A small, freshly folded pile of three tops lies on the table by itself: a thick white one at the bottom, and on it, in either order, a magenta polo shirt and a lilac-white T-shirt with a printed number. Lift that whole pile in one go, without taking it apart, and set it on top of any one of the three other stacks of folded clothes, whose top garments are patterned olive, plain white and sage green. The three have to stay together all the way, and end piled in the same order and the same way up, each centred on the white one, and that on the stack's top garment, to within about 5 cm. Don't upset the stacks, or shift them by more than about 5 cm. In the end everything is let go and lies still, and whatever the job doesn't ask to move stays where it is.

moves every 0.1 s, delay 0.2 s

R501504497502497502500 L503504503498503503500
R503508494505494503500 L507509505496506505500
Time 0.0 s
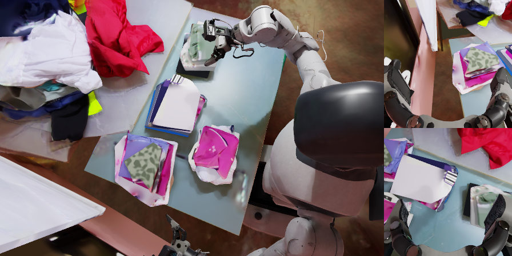C574 R505704389419558495495502600121e614720404 L466699224416526547548498588121e564748187

R505515489507490505494e521510494 L512517508494510507491e530504491
R506518486508487506494e526514491 L514521510493513509491e535505493
R509526484509488505492 L517529511492513509488
R509527483508489505495 L519530512494511508493
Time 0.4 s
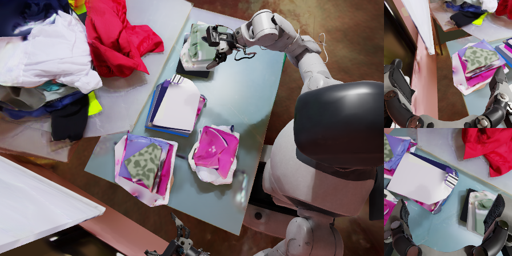C574 R506707386415552490484493598118e619724402 L470702227419521555558510581115e571749187

R508521486504492503500 L514523508496507505500
R507520487504492503495e517514487 L514521509496507505493
R508522484506491505500e520516484 L517524512494509507494
R508524484505492503500 L517525511495509506500e528499498
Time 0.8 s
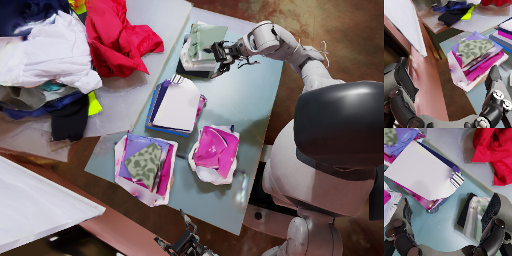C574 R509715380414548483471480594111e626733396 L476712231426517565567524570105e583752189

R509523483505491504500 L517525511496509506493e527497496
R509523483507490505500 L520531513493510506493
R508521485505492503500 L516526512495508505500
R508521485505491504492 L516524512495509506493e522484475
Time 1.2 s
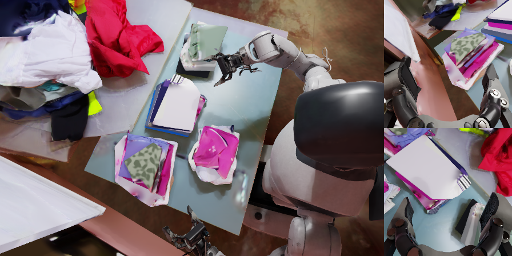C574 R512724373413544476460468586107e632738389 L483721236433515573572537558097e592752189

R508523483507489505492 L519529514493512507494e521479468
R507521486504493503495 L516527511494509504500
R507520485504492504495 L516525511495509505494
R508523482507489506500e517500488 L519525514494512508494e509482476
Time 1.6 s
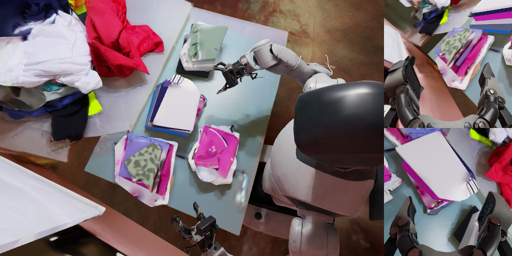C574 R515732367414541469452458577100e638743381 L490731241442514580575549545089e600747183

R507519487504492503500e517491500 L514521510495508505500e506477469
R509522487505491502495 L516524510493509505493
R508524484509488505500 L519527513493512508493
R506518488504493502500e511491503 L513521508495509505500e495478475
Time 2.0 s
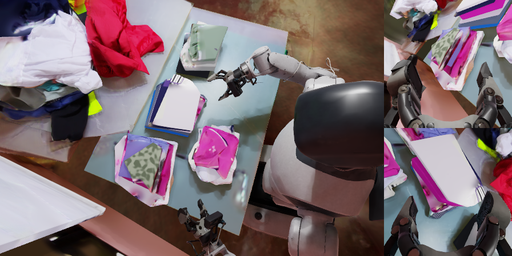C574 R517739361416538461446447566095e643744378 L496739246452515586574560531082e602741175

R506516488504493503500e513482513 L513520508495509505493e491476474
R509522484509488505500 L518524512492512508494
R510527482509486505492 L521529514491514509490
R509525484509486505492e506473524 L520526514492514510493
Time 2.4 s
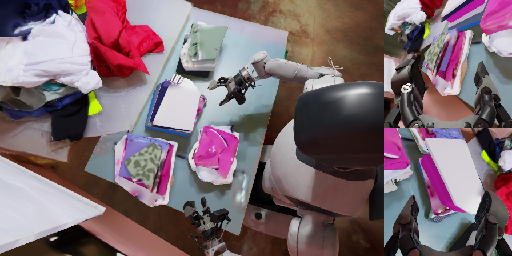C574 R520745356419536454443437552092e647740378 L501747250462518591570570515073e600734167

R509525484510486505491e503468529 L518525513492514510490
R510527484511486504495 L517523512492514510493
R509524484510486505494 L516521511492514510491
R508522486510486506500 L515520511492514511494
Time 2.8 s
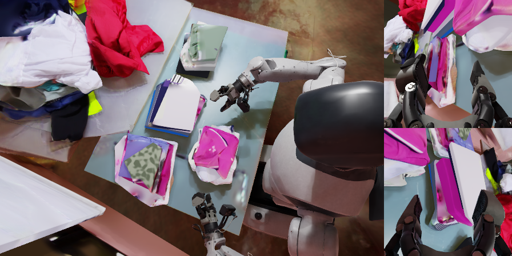C574 R523754349425535444441425531082e649732385 L509757255478525594560580493061e594730162

R508521487510486506500 L514519511492514511500
R507519488510486506500 L513518510492514510500
R505515489510486506500 L512515509492515511500
R504513491509487506500 L510512507492514511500
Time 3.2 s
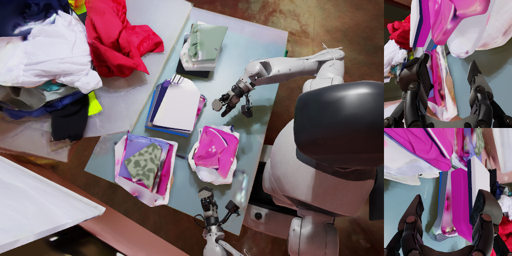C574 R526763344434537435445417508077e646727391 L515766259492533594543586473054e587728160

R502507495506492504500 L505506505496508506500
R502507496506492504500 L504505504496508506500
R502506495507490505500 L505507504494511508500e483494498
R501506497506492504500e488491510 L504504503495509507500e485494498
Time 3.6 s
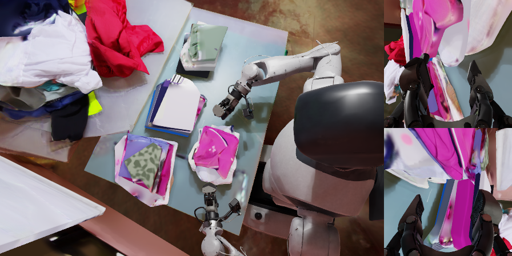C574 R528767340442540429451413491077e641724396 L519770262503542591528587459054e581727160

R500504498506492504500e489491509 L503504502495508507500
R502505498507491504500 L504504503495509508500
R501503498507491505500 L503502503496510507500
R501503498508490506500 L503502503494511508500
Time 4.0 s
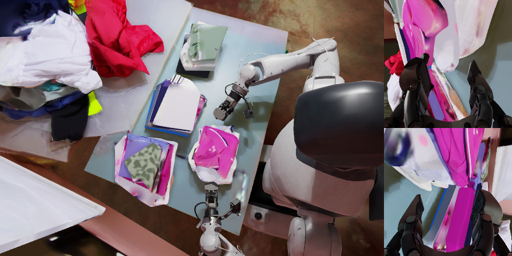C574 R528769339449543426459412477077e637722399 L521773263509549586513586450054e575725160

R500504498509488507500 L502504502493513511500
R500503499508489506500 L503502502494512509500
R499501499506491505500 L501501502495509507500
R499500500503495503500 L500499502497505504500e490493499
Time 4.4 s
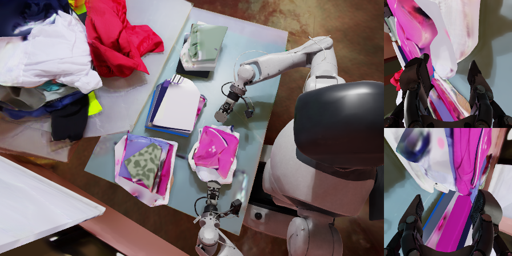C574 R529771337456548424471413461077e633721400 L522775263516558580494581442054e570725161

R498499500 L500499501e494493498
hold
hold
hold
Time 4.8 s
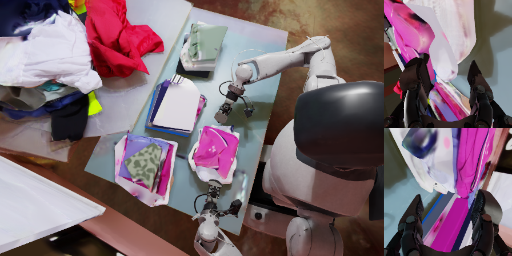C574 R529771337459550423476413456077e631721401 L522775264518562576486579440054e567724161

hold
R496506497500500500540 L504509499501500501495
R492511492500501500540 L508518498501500501495
R493509492500501500532 L509518497
R494506493500500500513 L508514498e499495497
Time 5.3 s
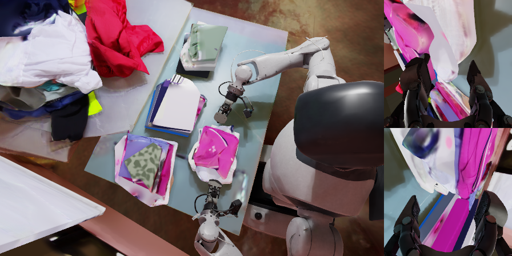C574 R528773337459550424476413456099e630723400 L523777264517561577485579441051e567723160

R494507495 L507514499e498493497
R494506495 L507514498
R495505496 L505511499
R496506495 L503510501
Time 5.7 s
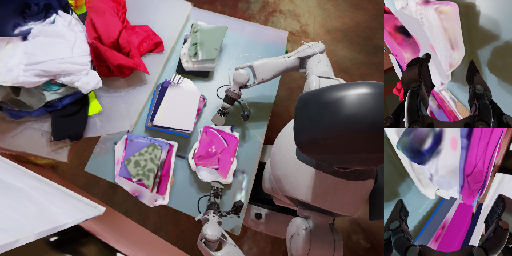C574 R526776334459550424476414456121e628728398 L526783263518561577485579441050e568722160

R497508495 L503510503
R498507495 L502508504e495498501
R498505496 L502506505e493497500
R497504495 L502506504
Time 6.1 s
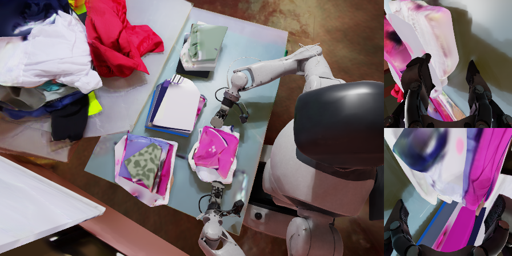C574 R525779332459550424476414456121e627731397 L527786264518561577486579441050e568724160

R497504494 L502505506
R498505495 L501504505
R500505497 L502504502
R501504500 L501504499e497496499
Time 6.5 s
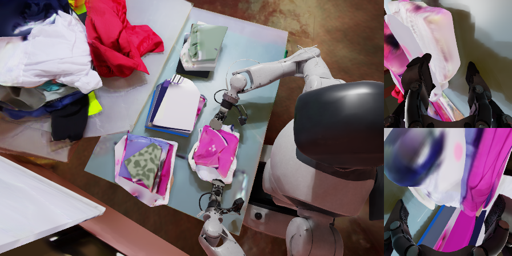C574 R523780330459550423477413456121e626733396 L527788266518561577485579441049e566724161

R502505501 L501504499e497496498
R502505501 L501503497
R500500500500500500500 L500500500500500500500
hold
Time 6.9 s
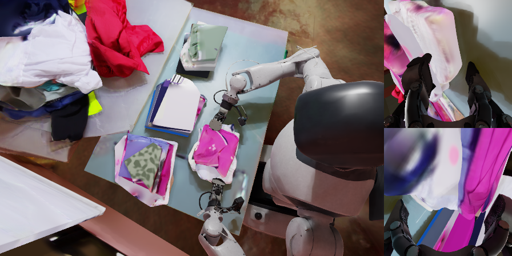C574 R523780329459549423477413456121e625733395 L527788267518561578485580441048e565723161

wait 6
R499500498 L503500502
R497501496 L506500504
R497501497 L506500503
R498501497 L505501503
R498501497 L505501504
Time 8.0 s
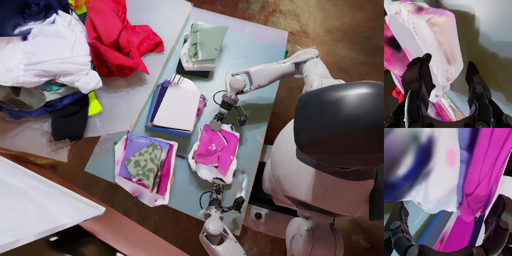C574 R523780328459549423477413456121e625734395 L528788268517561578485580441048e565723161

R498501497 L506501504e495495499
R498501496 L505501504e494494499
R498501496 L504501503
R499501497 L503501503
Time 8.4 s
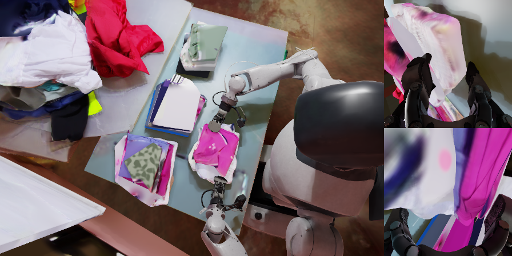C574 R522780327459549423477413456121e624735394 L530788269517560578485580442048e565723161

R499501497 L503501503
R500501498 L502501502
R500501498
R501501498
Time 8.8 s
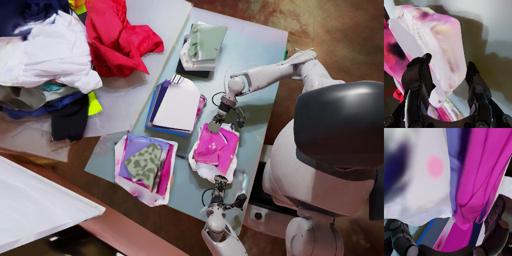C574 R521780326459549423477413456121e623736394 L530788270518560578485580442048e564723161

R501501498
L501501499
hold
R500500500 L500500500
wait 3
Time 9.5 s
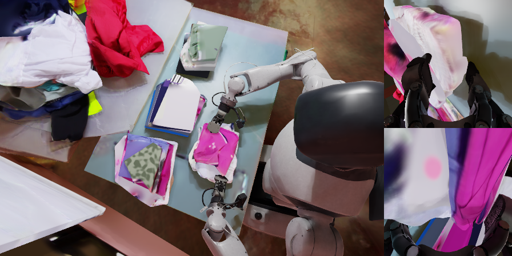C574 R521780326459549424477413456121e623736394 L530788271518561578485580441048e564723161

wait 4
R500503499 L500503500
R500506498 L500506500
R500506498500500500492 L500506499500500500492
R502506499500500500492 L500505498500500500492
R503505499500500499484 L501505498500500500484
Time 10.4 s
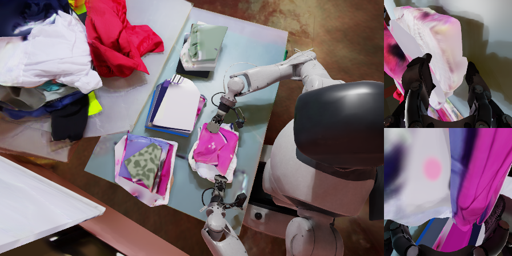C574 R520780326458549423478413456120e623736393 L530788271518560578485580442047e564723162

R503504498500500499484 L501503499500500500484
R503503498500500499484 L501502499500500500484
R503501497500499500484 L501502500500500501484
R503500496499499500485 L501502500500500501492
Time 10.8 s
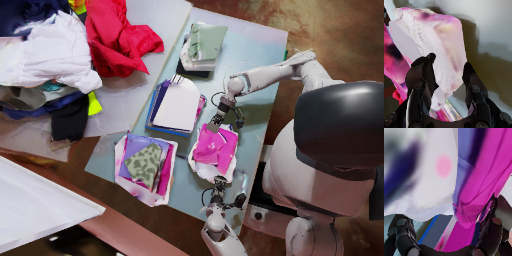C574 R520781327458550424477413456103e623736393 L530789271518560578485580442038e564723162

R503499495499499500488 L501501500500500500492
R503498494499499500491 L501501500500500500492
R503498494499499500492
R503498494499498500493
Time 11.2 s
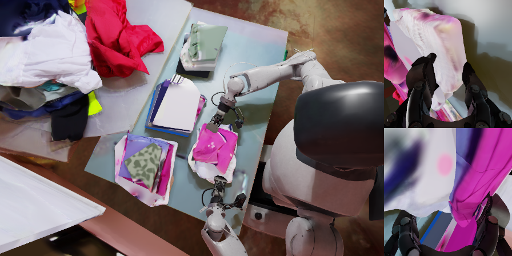C574 R520782328457550425477414455094e623736393 L530789271518560578485580442037e564723162

R503498494499498500493
R503498494
R503498494498499500504
R503496494 L501499500
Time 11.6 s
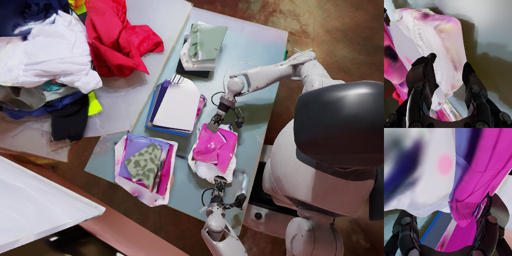C574 R520782328458551425477414455093e623736393 L530789271518560578485580442037e564723162

R503494494 L501497500
R503491494 L501494500
R503488494 L501491501e495491497
R502485494 L501487503e494489496
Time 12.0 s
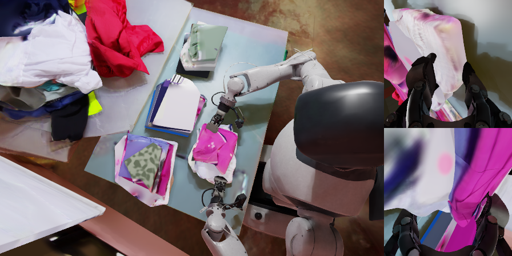C574 R520782328458551425476414455092e623736394 L530789270518561577485579441037e564723161

R502484494 L500485504
R501488494 L500488505
R502492494 L500492505
R502494494 L500493505
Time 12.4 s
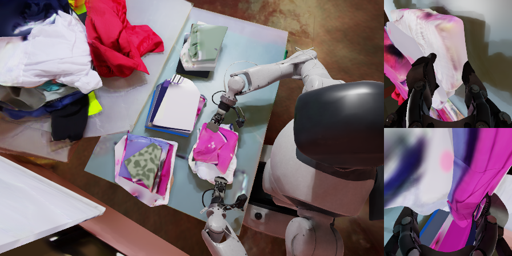C574 R520778327458551425476414455091e623735394 L531786269518562577486579440036e562720160

R502494494 L500493505
R502495494 L500493505
R502495494 L499494505
R502495494 L499494505
R502495494 L499494505
R502490494498498502500 L500490505502500502490
R503486494498498504500 L500486505502500503490
R504481494498498505500 L501481505502500505490
R504480494498499505500 L501479505502500506490
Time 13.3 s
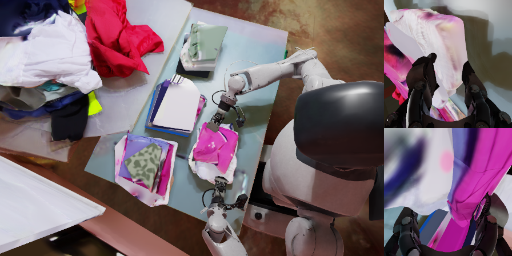C574 R520777327457550425477414455091e623735395 L531785269517562576485578440035e562718159

R504477494498499506500 L501476505502501506490
R505476494498498507500 L501474504501501507490
R505483495499498505500 L501481505502501505490
R504492495 L502489505502501502490
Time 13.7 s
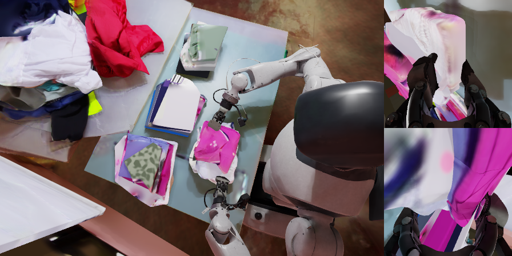C574 R520770327454546424483412456090e626732396 L531779269512564576479577439033e563715157

R503496495 L501493505
R503496495 L501493505
R503496495 L501493505
R503496495 L500493505
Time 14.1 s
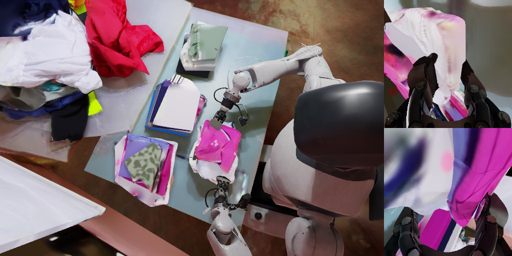C574 R521768327453545424486411456090e627731397 L531777269511565576478576439033e563712156

R502495494 L500493505
R502495494 L500493505
R502486494 L500484505
R502476495 L500474504
R502460496 L499458504503500501490
R502451496 L500449504503501501490
R501443497 L497442506502501503490
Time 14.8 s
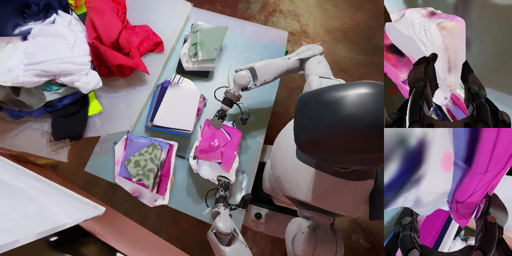C574 R521763327453546424485411456090e627729398 L531771269511564576479576439033e563709155

R500439499e493477513 L496439507502501503490
R493441508499498502500e488477513 L490440514502501503490
R488446516 L485444521502501503490
R482462524 L480458530504501503490
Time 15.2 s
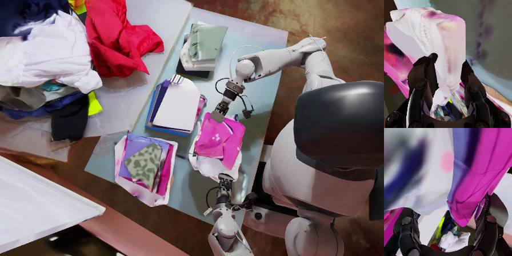C574 R520742328454545423484411457090e624723402 L530751270512564576480576438033e561703154

R479476525 L478473532503501503490
R479485525 L478481533502501502490
R479489525 L478486533503501502490
R479492525 L478491533503501501490
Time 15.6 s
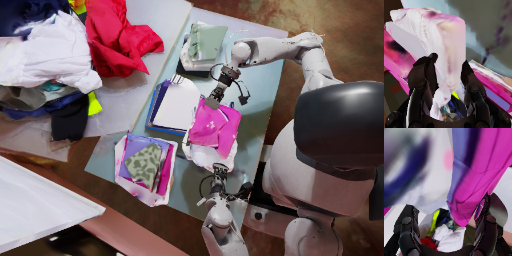C574 R513730339454545424485411457089e618719404 L523739280511564576479576439033e551713163

R479495525 L479494533
R486494514 L486494522e480499518
R486495513 L486494522e481495517
R483496518 L482494527
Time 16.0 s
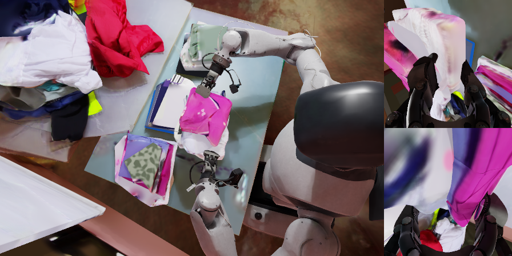C574 R505729350453545424485411456089e611720404 L515737292511563577479577440033e539719175

R478495524e478496499 L478493533
R487494512e486494501 L487494522
R487495513 L487494522
R483496518 L483495528
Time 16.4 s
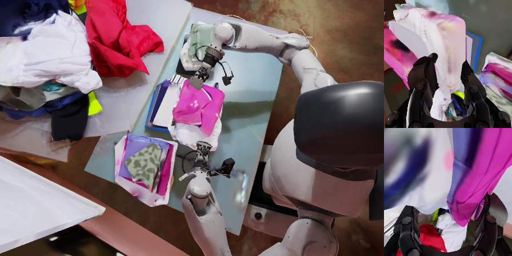C574 R498729360453545424485411457089e604720403 L508737301511563577478577440033e532718184

R478495523 L478494533e480490529
R486494512 L486494522e486489517
R485496512e484490499 L486496522
R482501518e478488498 L482499528
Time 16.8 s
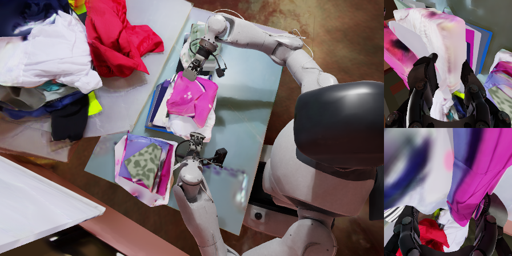C574 R491730369453545424485411457089e596719402 L501737310511564576479577439033e526717193

R482501519 L482499529
R484506514 L485504524
R487510509 L488509520
R489511506 L491509517
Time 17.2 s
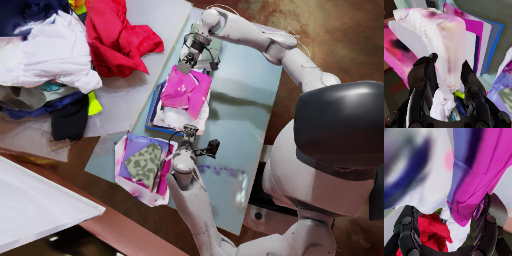C574 R485732378453545424485411457089e589715401 L494739319511564576478577439033e522715202

R493509501e491493498 L495507512
R496508497e497493501 L497506508
R499509497 L500505507
R499506496 L500504507
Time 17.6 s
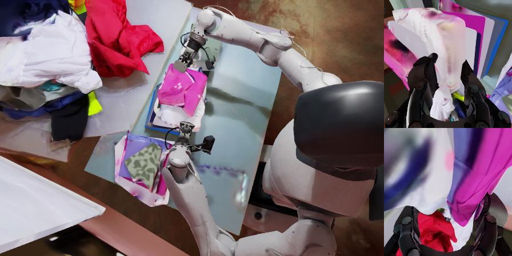C574 R481737382453544424485411457089e584714399 L491744323511564576478576439033e521716206

R499503495 L500502506e499498501
R499503494 L500501505e499498500
R499504494 L500499503
R500504494e500496501 L500500503
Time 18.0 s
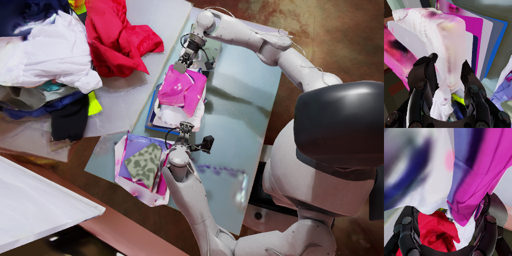C574 R481741383453545424485411457089e583714399 L491748324511564576479576439033e521717207

R500504495e500494502 L500501503
R501502495 L501500504
R500499495 L501498504
R500497495 L501497504
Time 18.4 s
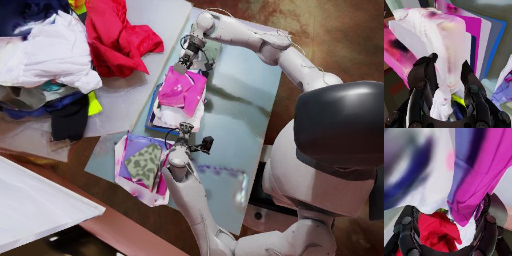C574 R481743383453545424485411457089e583713399 L490750324511564576478576439033e521717207

R500497495 L501496503
R500497495 L501496503
R500497495 L501496503
R500497495 L501496503
R500497495 L501496503
R500497495 L501496503
R500497495500499501532 L501497503502501501522
R500497496500499501532 L500497502502501501522
R500497498499499501521 L500499500501500501516
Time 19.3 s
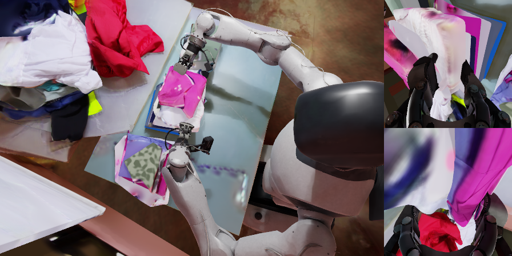C574 R481743383454545424485411457094e583713399 L490750324511563576478577440035e522717207

R500499502500500501505 L499500497
R500499505 L497500493
R502498508 L495500490
R504495515e499489503 L494497486
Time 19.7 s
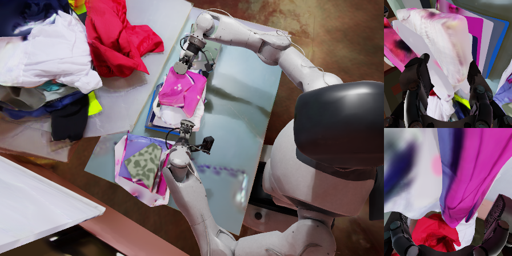C574 R481743382454544423486411457121e583712400 L491749324511563577477577441054e522717206

R505491519e498486503 L494494482
R506488525 L492488478
R506483525 L491483476
R505478521 L491477479
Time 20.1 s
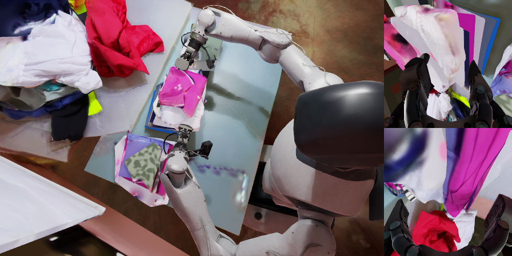C574 R483741387454544422487411457121e582709400 L489748318511563577477577440054e522716202

R504475517 L492475482
R502484511 L495484489
R501496508 L497493495
R501500503
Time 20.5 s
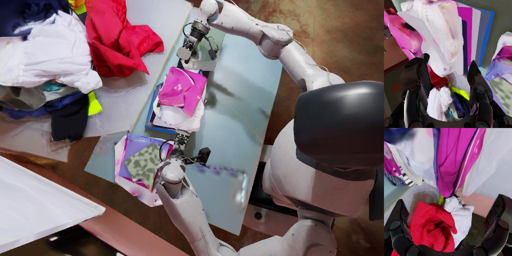C574 R485733394454543422487410458121e581704401 L486740311511563577477577441054e522713197

hold
hold
hold
hold
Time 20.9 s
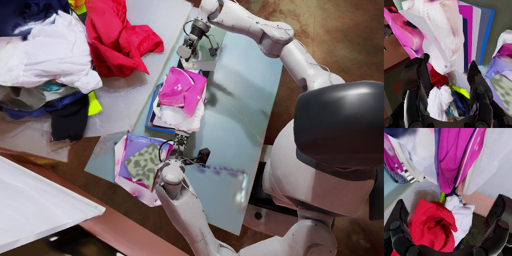C574 R485732395454544423487411457121e581702401 L486740311510563577477577441054e522712197

hold
hold
hold
hold
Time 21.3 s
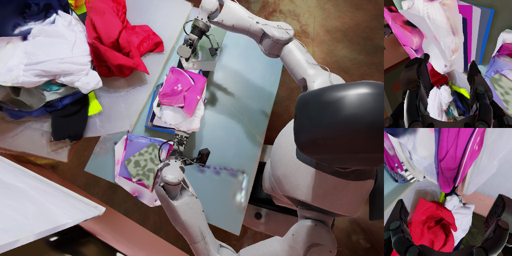C574 R485732395454544423487411457121e581702401 L486739310510563577477577441054e522712196

hold
hold
hold
hold
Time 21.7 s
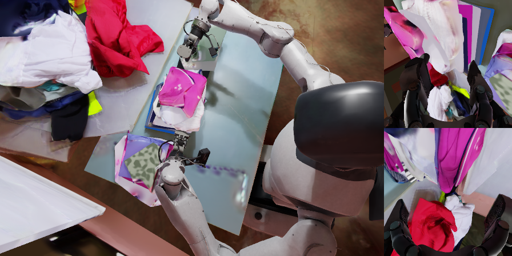C574 R485732395454544423487411457121e581702401 L486739310510563577477577441054e522712196

hold
hold
hold
hold
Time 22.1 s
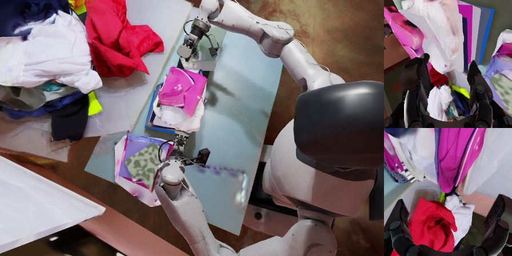C574 R485732395454544423487411457121e581702401 L486739310510563577477577441054e522712196

done
